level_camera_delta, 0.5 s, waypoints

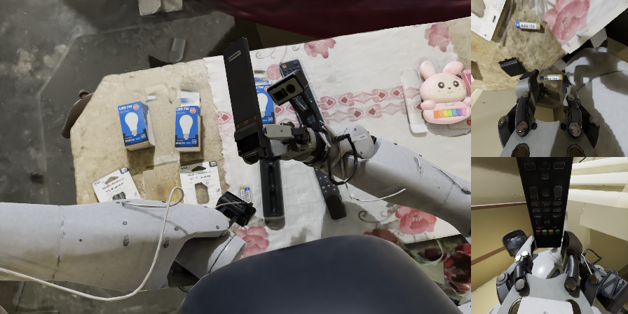R 29 597 174, -75 -66 -8, -65 75 -12, 53. L -39 812 -23, 2 99 -12, 84 -9 -53, 41. Camera 898, 0 97 23, 100 0 0

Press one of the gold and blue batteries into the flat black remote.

R500500500500500500459 L418388576512450452459
